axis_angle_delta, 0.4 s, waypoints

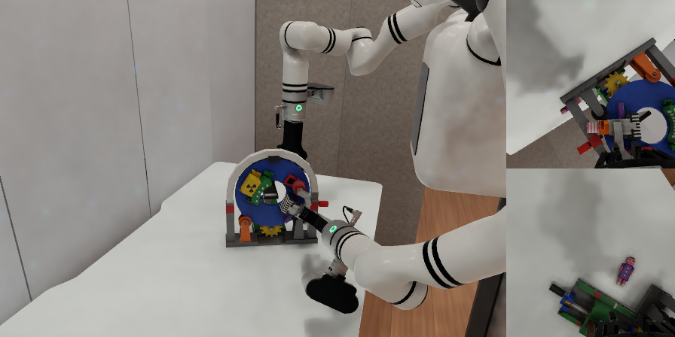R 341 -134 140, 2 1 -100, -82 57 -1, 32. L 253 26 121, 51 -84 -21, 78 35 51, 20. Camera 117 763 515, 32 -88 -37, -94 -34 0

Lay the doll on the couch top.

right position: -3.2 -1.1 -8.8; rotation: -0.01 0.07 -1.00 23.6; gripper: 3.2
left rotation: 0.12 0.20 0.97 0.1; gripper: 1.9
